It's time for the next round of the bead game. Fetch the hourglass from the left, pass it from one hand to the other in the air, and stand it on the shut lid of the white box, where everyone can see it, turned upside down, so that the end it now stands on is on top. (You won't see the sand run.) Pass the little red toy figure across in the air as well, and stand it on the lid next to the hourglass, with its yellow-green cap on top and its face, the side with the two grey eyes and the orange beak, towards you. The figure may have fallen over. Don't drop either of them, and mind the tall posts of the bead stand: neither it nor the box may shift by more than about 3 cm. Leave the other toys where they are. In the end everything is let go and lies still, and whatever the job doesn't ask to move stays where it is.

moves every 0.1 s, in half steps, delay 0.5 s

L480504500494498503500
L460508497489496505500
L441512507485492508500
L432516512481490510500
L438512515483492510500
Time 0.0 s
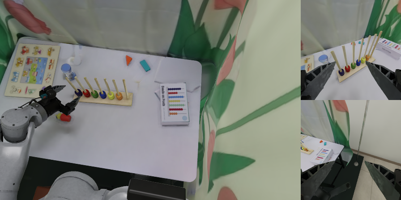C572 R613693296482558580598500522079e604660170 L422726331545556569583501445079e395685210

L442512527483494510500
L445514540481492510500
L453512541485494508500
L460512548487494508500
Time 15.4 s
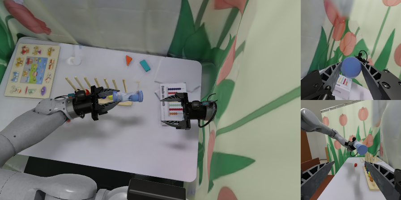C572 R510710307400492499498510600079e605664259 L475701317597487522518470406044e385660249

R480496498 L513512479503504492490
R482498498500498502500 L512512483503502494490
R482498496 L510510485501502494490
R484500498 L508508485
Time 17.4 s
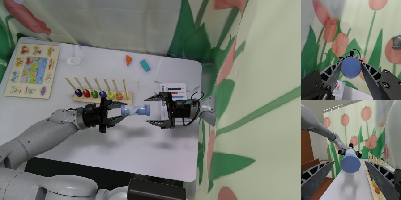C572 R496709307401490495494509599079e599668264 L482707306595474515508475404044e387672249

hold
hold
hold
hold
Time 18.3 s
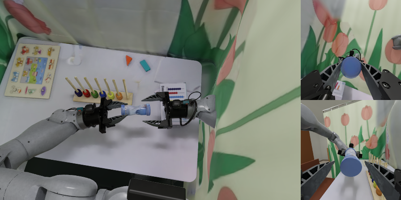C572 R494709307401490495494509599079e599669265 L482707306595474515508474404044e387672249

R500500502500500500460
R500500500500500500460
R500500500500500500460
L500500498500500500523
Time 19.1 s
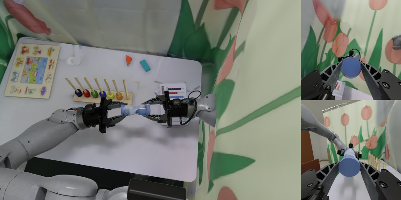C572 R494709308401490495494509599043e598669265 L482707307595474515508474404044e387672249

hold
hold
R510502503 L488504499
R518504504500500496490 L476506497
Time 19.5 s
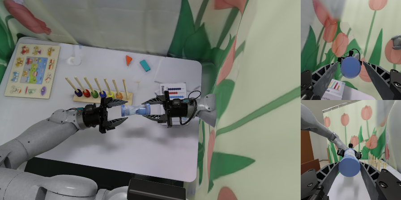C572 R494709308401490495494509599043e598669265 L482706306595474515508474404066e387671249

R521504507501500494490 L470510496
R521502507501500494490 L472510497
R517504506501500492490 L472512497500500504500
R513504508501500490490 L472514497501502506500
R509502507501500492490 L470514498501502506500
R509502507501500492490 L470512500501500506500
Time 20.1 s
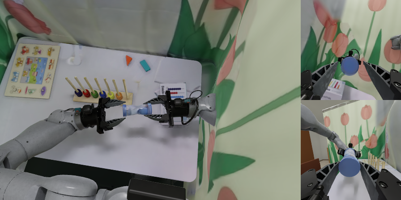C572 R496710308401491494494509599043e599669265 L479707306595473515508475404066e387671249

R509504505501500490490 L472512501501500508500
R509502507501500490490 L472512499501502508500
R509502505501500492490 L472512499499502506500
R509504509501500488490 L472516501501502512500
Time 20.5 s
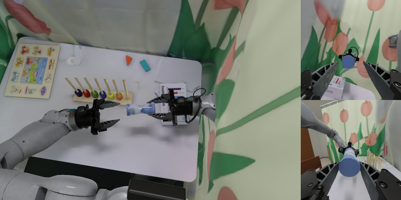C572 R499710309400497494494509599043e600666264 L473709305596475513507475403066e386669248

R511506511502500484490 L473518503504504519500
R510502513504500484490 L475518505504504521500
R509502509504500486490 L479514508504502519500
R509504509502498484490 L477514505504504519500
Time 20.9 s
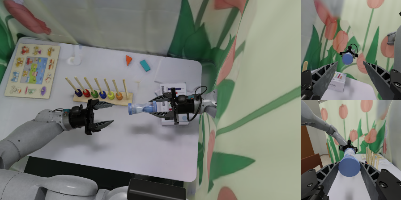C572 R500711311400503494495509599043e601664264 L468711305597480512507476403066e385667248

R511506511502498482490 L475516505504506521500
R510504515502500482490 L475516505506504521500
R507502511502500486490 L481512506504502517500
R505502509502498486490 L479512506504504517500
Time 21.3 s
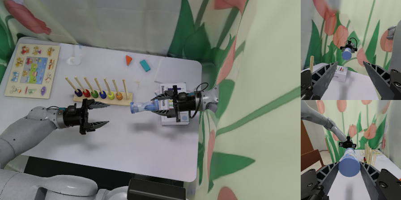C572 R502713313401512495496509600043e601661264 L464715305599490510507478403066e385664248

R507506511502498484490 L477516505504506519500
R508504513504500482490 L475516507504504521500
R509502511504500486490 L481512506504502517500
R507502509502498486490 L479512506504504519500
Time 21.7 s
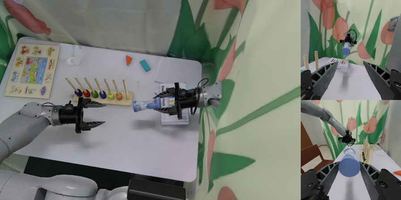C572 R504714315403525495497509600043e602656264 L459718306600505506507482402066e384660248

R509506511500498484490 L477514503504506521500
R510504515502500482490 L475514507506504521500
R509504511504500486490 L481512506504502517500
R507502509504498486490 L481512506504504517500
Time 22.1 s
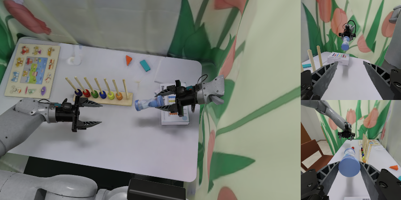C572 R506716317407536495498508600043e601652265 L454722306598518503506485401066e384657248

R507506509502498484490 L479514504504506519500
R507504513502500482490 L475514507504504521500
R507504513502500486490 L479512506504504517500
R507502511502498486490 L481510506504504517500
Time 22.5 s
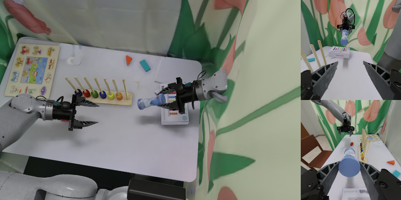C572 R508717319411545495498508600043e600649266 L451725307595530501504488401066e384655248

R511506511502498482490 L479514506504504519500
R510506513502498482490 L477514505506504521500
R507504513502500486490 L483512504504504517500
R507504511502500486490 L481510504502504516500
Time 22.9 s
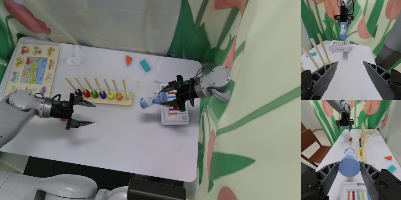C572 R510718322417555495499507600043e598645267 L446729307590543498502491400066e384652248

R510506513502498482490 L479514506504506519500
R510506515502498482490 L477514505506506521500
R507502513504500486490e491494505 L483510506504504515500
R507504511502500486490 L483510504502504514500
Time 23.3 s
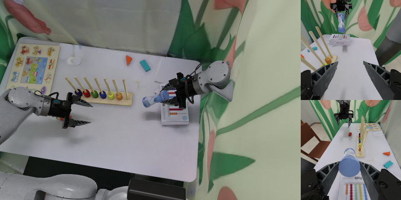C572 R512720324423564495499507600043e596642269 L441732308583555497501494400066e384651247

R507504511502500484490 L479516506504504519500
R508506513502498482490 L479516506506506521500
R507502511502498486490 L483510504504504517500
R509504511502498486490 L483510504504504517500
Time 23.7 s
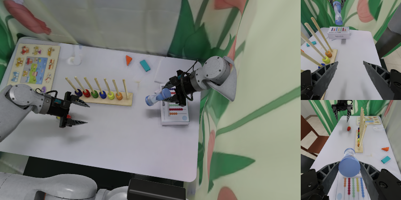C572 R514721326431573495499506600043e593639271 L437735309575566496498496400066e384650247

R510506513502500482490 L477514503504506519500
R510506515502500480490 L477514505504506521500
R507502513502498486490 L483512504502504514500
R507502511502498486490 L487512505504504515500
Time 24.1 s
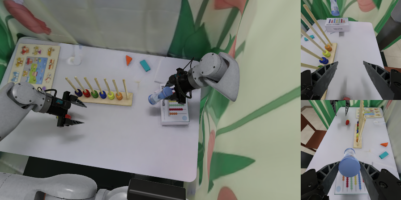C572 R515723328440580496500505600043e591637272 L433739310566575495495498400066e384649247

R510506513502500482490 L481516506504504519500
R510506513502498482490 L481514504504506521500
R507504511502498486490 L485510504504504515500
R509504511502500486490 L487512505504504515500
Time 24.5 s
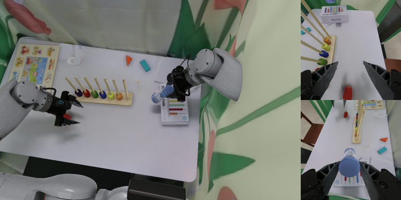C572 R517724330448586497501504600043e588635274 L428741310555583495492499400066e384649247

R510504513502500482490 L477516503504506519500
R510506515502498480490 L481516504504506519500
R507504513502498486490 L488512503502504514500
R507504511502498486490 L488512503502504514500
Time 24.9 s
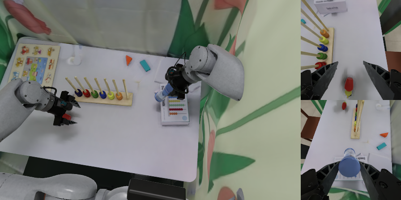C572 R519725333459591497500504600043e583633276 L423745311543590495489500401066e384649247

R511506511502500482490 L481516504504506519500
R508506513502498482490 L481516504504506521500
R507506511502498486490 L488514501502504514500
R507508511502500486490 L490512501503504512500
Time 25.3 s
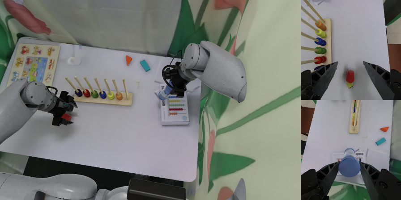C572 R521726335469595498501503600043e578631278 L419748312531595497486501401066e384650248

R507512509502500486490 L486514502502504514500
R505512509501498488490 L488514501500504514500
R505512507501498490490 L492512501501504512500
R505512505501500490490 L494508501503504510500
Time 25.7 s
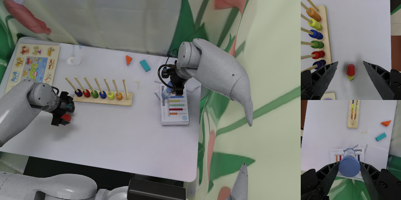C572 R523728337480598498500502600043e573631279 L414751313518598498482501402066e384652248

R503510504499500490490 L494506501503504506500
R502510504501500494490 L494506501501502506500
R502512502500500496490 L492508499499502508500
R502512498500500496490 L496508500501502506500
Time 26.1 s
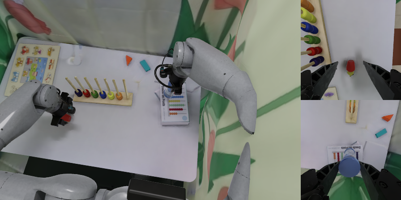C572 R524730339488599499500501600043e569631281 L411753313507600499480500402066e384654249

R502512500 L498506502502502504500
R502510500500498496490 L494506499499502506500
R502512500 L494506499499502506500
R500512502500500496490 L496506502502502504500
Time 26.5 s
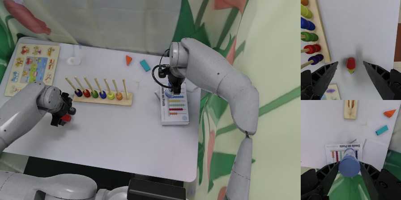C572 R525732340493600500501500600043e566631282 L409754314501600500478501402066e384655249

R502512502 L496506500502502504500
R502510500500500496490 L496506500501502506500
R502510500 L496506498501502506500
R502510502500498496490 L496506498500502504500
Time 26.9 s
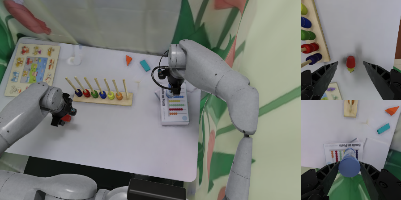C572 R525734340496600500500500600043e565632282 L408756314497600501477500403066e384656249

R502512502 L494508499499502506500e500516498
R500508500500500496490 L496506500
R500504500 L502506496
hold
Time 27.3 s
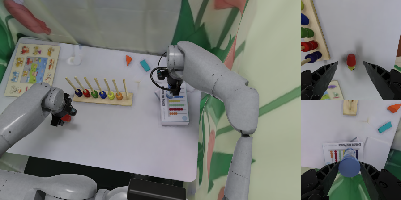C572 R525736340498600500501500600043e564634283 L406756314493600502476501403066e384657249

hold
hold
R502504500
R502508500
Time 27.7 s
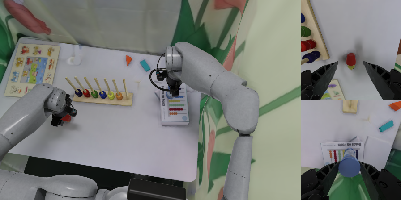C572 R525737340500600500500500600043e562634284 L405757314490599502475500403066e384659249

R502512500
R500508500
R500506500
R500508500
R500510500
R500508500
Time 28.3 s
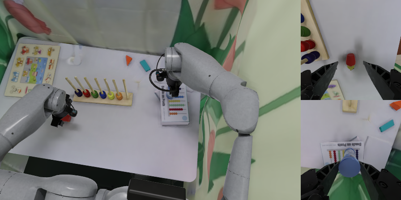C572 R526738340500600500500500600043e562635284 L405757314490599502475500403066e384659249

R500500500
hold
hold
hold
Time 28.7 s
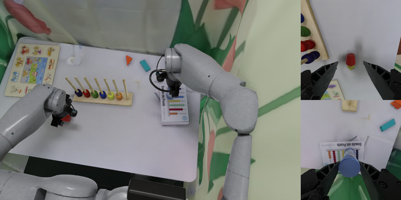C572 R526740340500600500501500600043e562636284 L405757314490599502475500403066e384659249

R500502500500500500528
R500502500500500500528
R500500500500500500524
R500500500500500500506
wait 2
